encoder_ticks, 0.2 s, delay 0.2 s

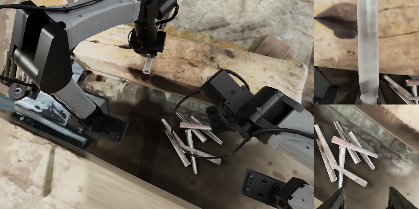R joints 63 83 64 -61 5 25, 141 -67 273, 16 11 -98, 61 -80 1, 46. L joints -21 98 70 -65 0 -31, 273 208 230, -4 2 -100, 18 -98 -3, 19. Camera -10 5 862, 20 18 -96, 36 -93 -10
2766,2995,2777,1355,2109,2335,46,1810,3164,2849,1311,2043,1693,19

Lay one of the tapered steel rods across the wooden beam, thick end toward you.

2980,3218,2843,1443,2082,2433,40,1923,3233,2872,1363,2056,1873,0
